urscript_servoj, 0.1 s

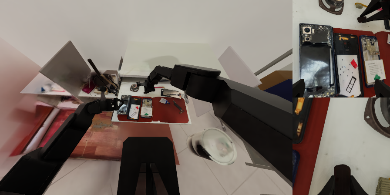R joints -59 0 87 -31 -26 57 21, 602 23 19, -6 33 -94, 98 19 0, 18. L joints -9 -34 -13 115 58 14 -51, 446 204 125, 52 -48 -70, -17 -87 47, 83. Torso joints 13. Base. Camera 217 23 593, 50 0 -87, 0 -100 0
servoj([-1.0338, 0.0030, 1.5222, -0.5359, -0.4591, 0.9877, 0.3601]) # right
rq_move(210) # right
servoj([-0.1587, -0.5984, -0.2268, 2.0089, 1.0115, 0.2423, -0.8974]) # left
rq_move(43) # left
set_torso([0.013])
set_base([0.000, 0.000, 0.0000])

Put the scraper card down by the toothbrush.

servoj([-1.0291, 0.0030, 1.5196, -0.5359, -0.4566, 0.9893, 0.3619]) # right
rq_move(255) # right
rq_move(42) # left
set_base([0.000, 0.000, -0.0002])
